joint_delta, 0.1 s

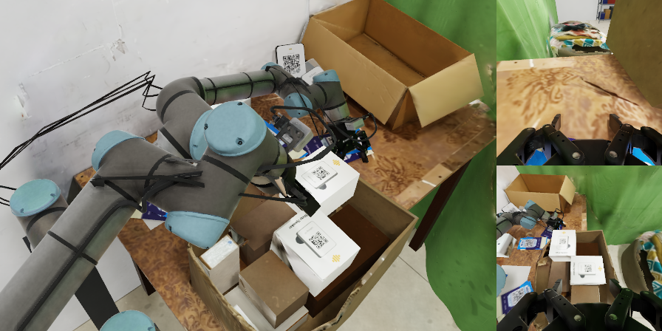R joints -71 -55 -111 -77 83 -164, 379 -269 431, 47 2 -88, 2 -100 -1, 88. L joints -92 -158 -40 -75 50 -84, 843 -112 5, -7 -64 -77, -99 11 0, 88. Camera -18 -615 1126, 41 50 -76, 77 -63 0

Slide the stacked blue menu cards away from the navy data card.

R500500500500500500501 L509502499502507494499
